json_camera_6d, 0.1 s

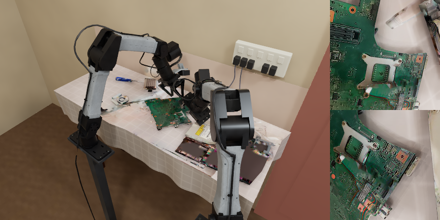R 106 17 1059, -22 35 91, 65 75 -13, 85. L 50 -72 1139, 42 83 37, 48 14 -86, 86. Camera 783, 0 -76 -64
{"right": {"position": [0.106, 0.017, 1.059], "rotation": [0.725, -0.562, 0.398, 0.651, 0.747, -0.132], "gripper": 0.085}, "left": {"position": [0.050, -0.072, 1.139], "rotation": [0.767, -0.545, 0.339, 0.483, 0.142, -0.864], "gripper": 0.086}}

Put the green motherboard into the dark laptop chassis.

{"right": {"position": [0.101, 0.005, 1.071], "rotation": [0.854, -0.417, 0.311, 0.503, 0.816, -0.286], "gripper": 0.088}, "left": {"position": [0.000, -0.066, 1.159], "rotation": [0.861, -0.399, 0.315, 0.411, 0.180, -0.894], "gripper": 0.088}}
